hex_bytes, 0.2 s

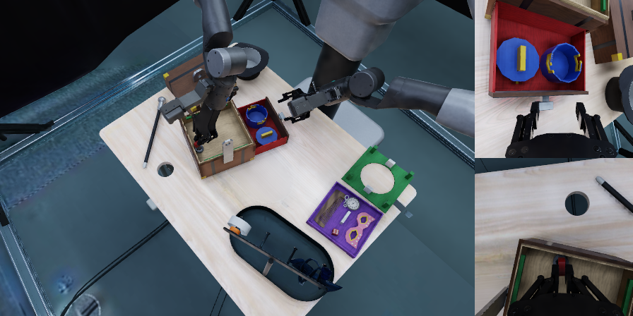R -104 771 437, -33 91 -25, -58 1 81, 8. L 146 797 559, -64 74 21, -34 -52 79, 50. Camera 879, 0 90 45, 100 0 0

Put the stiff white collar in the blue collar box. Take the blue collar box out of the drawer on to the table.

7DF7FE843800800800FFF8C27CE7AE89587E840610
